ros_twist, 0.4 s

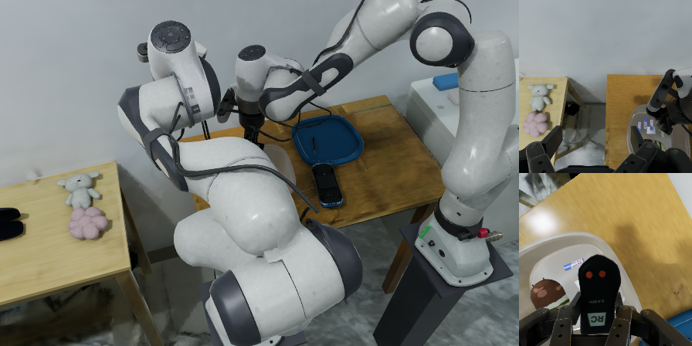R 419 148 130, 3 0 -100, 84 -55 2, 44. L 354 361 413, 50 0 -87, 2 -100 1, 87. Camera -513 416 1164, 61 -19 -77, -30 -95 0

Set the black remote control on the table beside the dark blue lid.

right_twist: {linear: {x: 0.081, y: -0.068, z: -0.002}, angular: {x: 0.00, y: 0.01, z: -0.47}}
right_gripper: {position: 0.005}
left_twist: {linear: {x: 0.000, y: 0.000, z: 0.000}, angular: {x: 0.00, y: 0.00, z: 0.00}}
left_gripper: {position: 0.088}
